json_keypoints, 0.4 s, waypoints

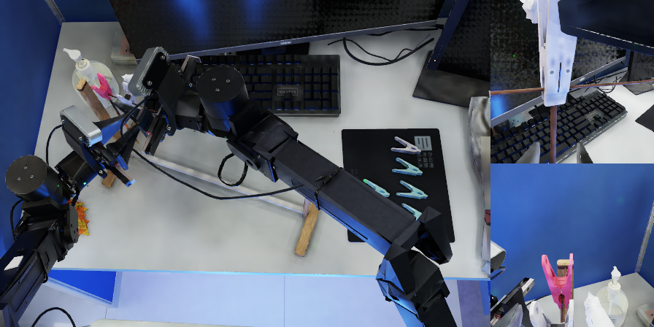R 391 222 321, 30 95 -11, 95 -30 -1, 42. L 381 241 243, 77 -64 -2, -64 -77 3, 24. Camera 7 -19 987, 38 8 -92, 5 -100 -6
{"right": {"points": [354.6, 108.8, 334.7, 360.9, 231.9, 321.6, 420.2, 213.1, 321.2]}, "left": {"points": [288.8, 317.4, 244.5, 367.2, 223.9, 243.2, 395.2, 257.7, 241.9]}}

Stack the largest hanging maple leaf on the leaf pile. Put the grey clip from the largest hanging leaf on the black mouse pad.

{"right": {"points": [357.8, 119.4, 331.5, 369.0, 241.1, 316.8, 420.7, 224.1, 316.2]}, "left": {"points": [300.5, 308.5, 244.6, 388.4, 226.2, 242.9, 400.8, 241.8, 242.6]}}
